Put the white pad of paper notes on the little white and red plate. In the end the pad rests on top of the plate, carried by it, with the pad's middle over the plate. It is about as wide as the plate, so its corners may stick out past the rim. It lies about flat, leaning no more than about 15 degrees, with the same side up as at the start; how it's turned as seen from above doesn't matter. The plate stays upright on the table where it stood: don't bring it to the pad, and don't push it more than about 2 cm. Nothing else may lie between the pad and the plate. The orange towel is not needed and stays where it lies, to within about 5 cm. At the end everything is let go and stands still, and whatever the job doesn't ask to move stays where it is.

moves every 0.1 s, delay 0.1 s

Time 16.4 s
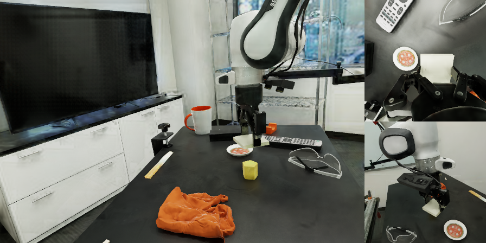C517 R543572418500600500516500401075e604426360

R489509540
R489511540
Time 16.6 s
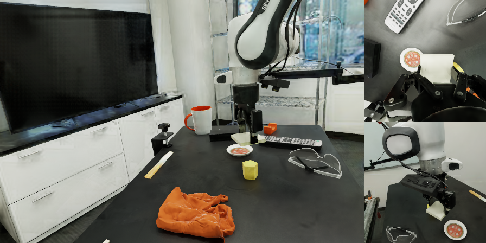C517 R543573424501600500516500401075e602428362

R490511538
R491509528
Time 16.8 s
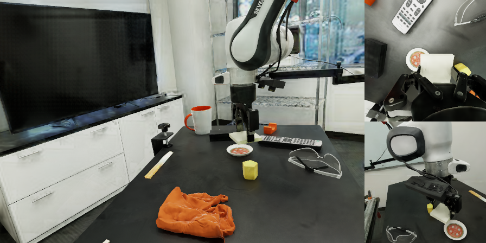C517 R542574429501600500516500401075e600430365

R492512521
R492513515
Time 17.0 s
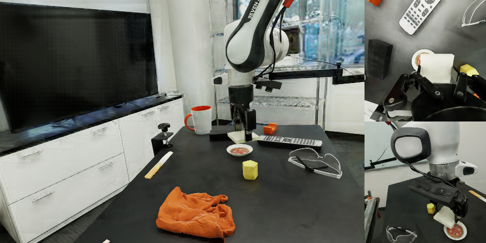C517 R542575433501600500516500401075e598431367

R492514512
R493513510
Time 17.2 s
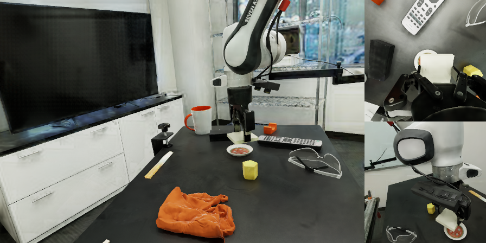C517 R542577435501600500516500401075e596432368

R492512509
R492511509
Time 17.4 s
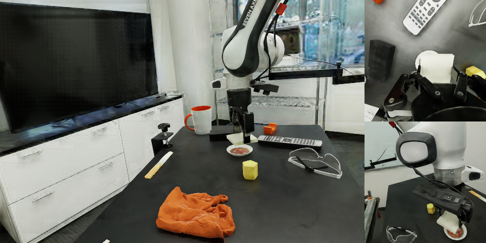C517 R542578436502600500516499401075e595434369

R492510509
R492510509
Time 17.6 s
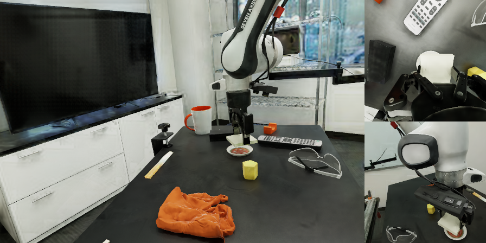C517 R542580437502600499516499401075e594435370

R493509508
R493506506
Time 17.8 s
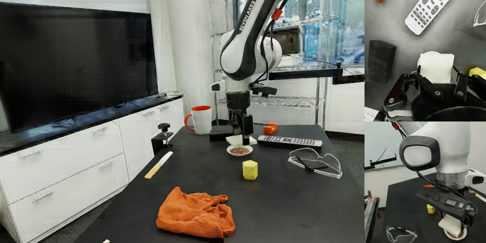C517 R542580437502600499516499401075e594435371

R493504504
R493503503501499503490
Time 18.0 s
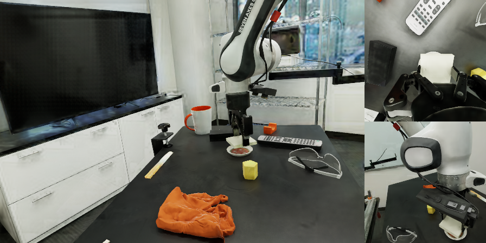C517 R542581438502600499516499401075e593436371

R493502503501499503490
R493502503501499503490
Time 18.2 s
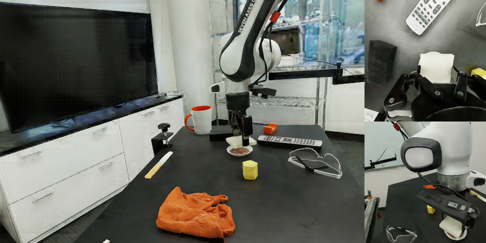C517 R541581438502600499516499401075e593436371

R495502503
R497502502
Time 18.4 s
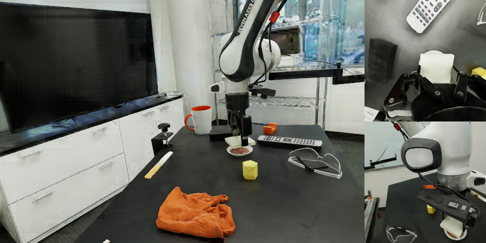C517 R540581438501600500517499401075e593436372

R498502501
hold
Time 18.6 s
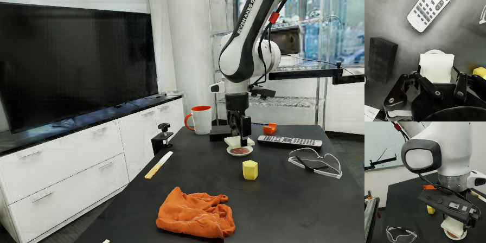C517 R540582439500600500517500401075e593436372

hold
hold
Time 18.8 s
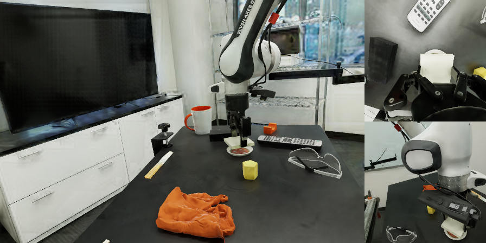C517 R540582439500600500517500401075e593436372

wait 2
R501503500
R501507500
R501509500
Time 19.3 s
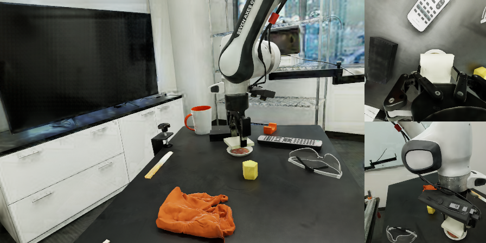C517 R540582439500600500517500401075e592437372

R501511500
R501512500
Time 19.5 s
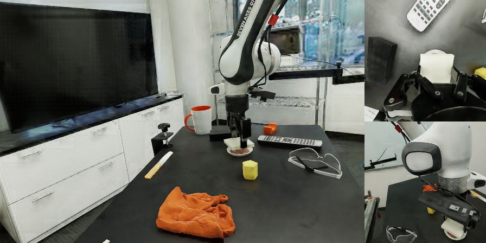C517 R540584439500600500517500401075e592437373

R501511501
R501509501
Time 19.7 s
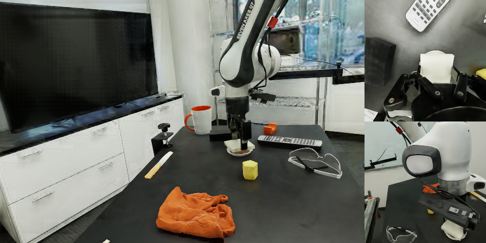C517 R540585439500600500517500401075e591438373

R500505501
R499502501
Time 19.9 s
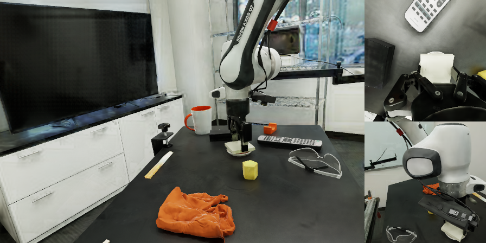C517 R540587439500600500517500401075e591438374

hold
hold
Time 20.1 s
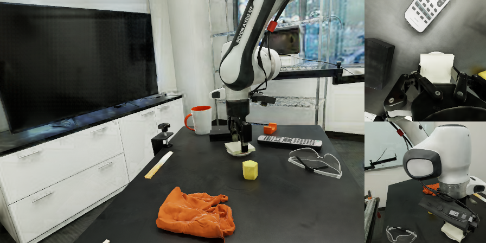C517 R540587439500600500517500401075e590439374

hold
hold
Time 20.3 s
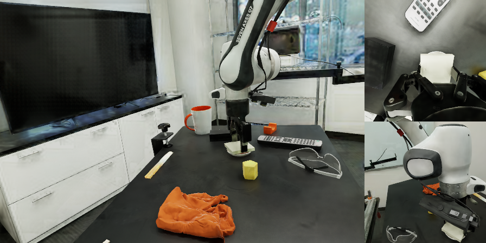C517 R540587439500600500517500401075e590439374

hold
R501501500500500500514
R501501500500500500513
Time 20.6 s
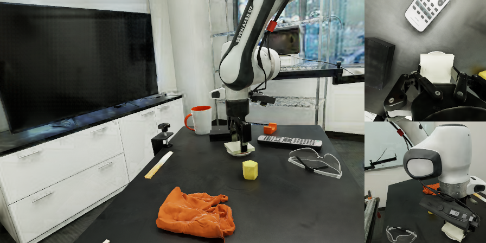C517 R540587439500600500517500401075e590439374

R501501500500500500513
R500500499500500500507
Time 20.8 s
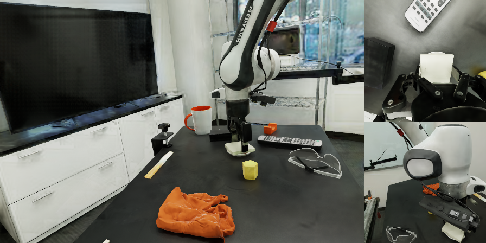C517 R540587439500600500517500401084e590439374

hold
hold
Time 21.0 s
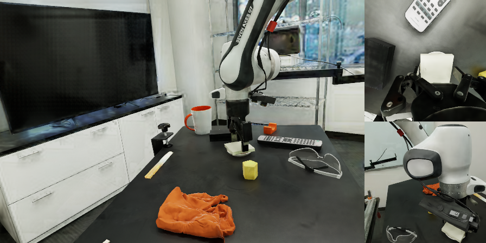C517 R540587439500600500517500401088e591439374

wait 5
R501486500
R501472500
R501449500
R503429498
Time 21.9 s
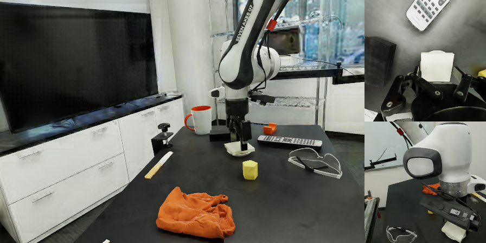C517 R539583440499600501517501401088e592437373

R505438497
R507456495
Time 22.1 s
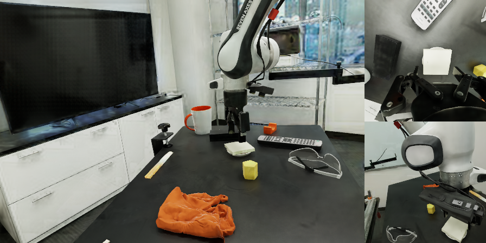C517 R538576440498600500518501402088e595435371

R509477493500501497500
R511493493500501496500
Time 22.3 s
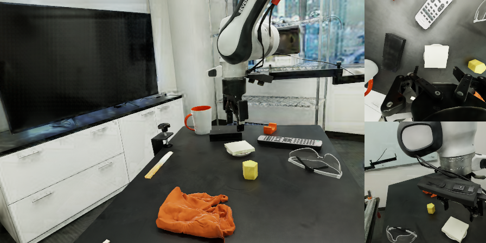C517 R537568441496600500518501402088e599431368

R511499493500501496500
R508498495500500497500
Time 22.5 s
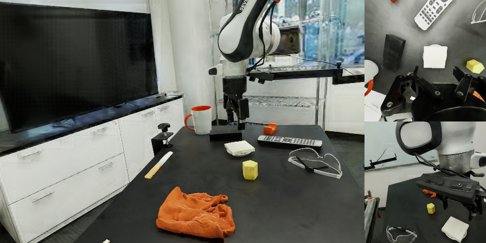C517 R539569440499600500517500402088e599431368

R505496497
R502494499
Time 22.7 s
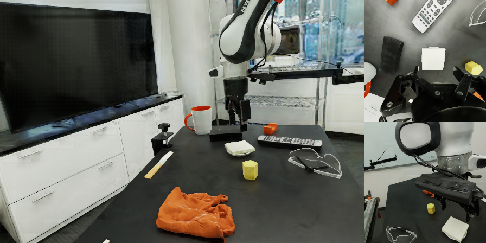C517 R540569439500600500517500402088e599431367

R501495500
R500496500
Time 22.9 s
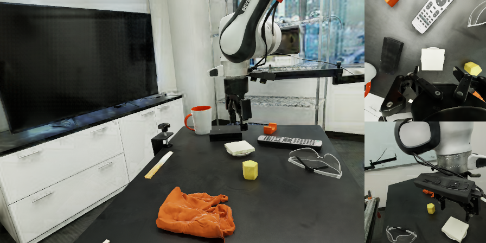C517 R540568439500600500517500402088e600430367

hold
hold
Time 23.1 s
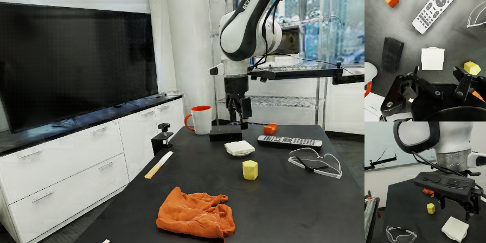C517 R540568439500600500517500402088e600430367

hold
R499502501
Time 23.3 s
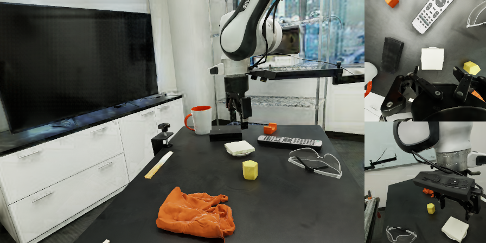C517 R540568439500600500517500402088e600430367

R499502501
R499501501
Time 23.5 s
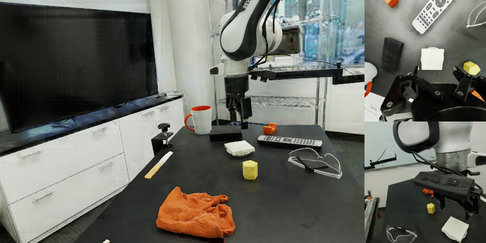C517 R540568439500600500517500402088e600430367

R499501501
R499501501
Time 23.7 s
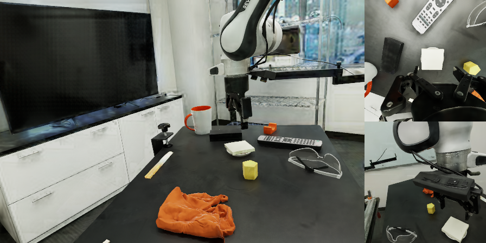C517 R540568439500600500517500402088e600430367

R499501501
R499501501
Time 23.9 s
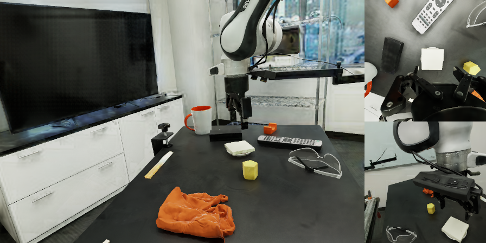C517 R540568439500600500517500402088e600430367

R499501501
R499501501
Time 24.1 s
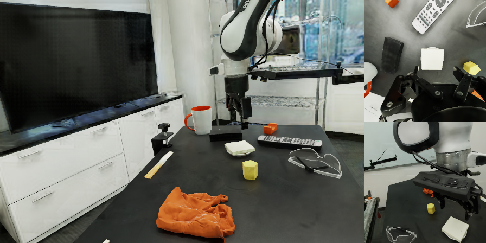C517 R540568439500600500517500402088e600430367

R499501501
R499501501
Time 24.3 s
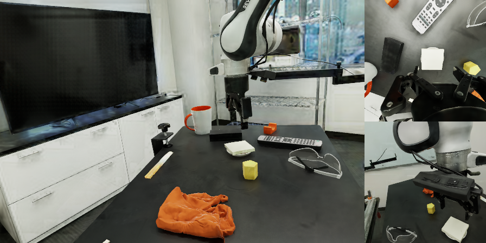C517 R540568439500600500517500402088e600430367

R499501501
R499501501
R499501501
R499501501
R499501501
R499501501
done
